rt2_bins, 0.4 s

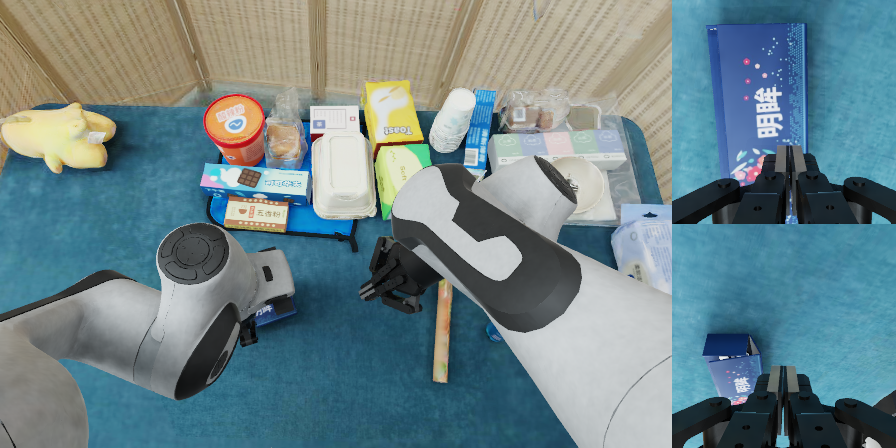R 410 -39 148, -26 52 -81, -90 -44 0, 1. L 358 160 92, -1 0 -100, -90 -43 1, 1. Camera 241 9 840, 37 3 -93, 12 -99 2

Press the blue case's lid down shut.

0 128 128 128 128 128 128 255 132 131 105 128 128 128 255
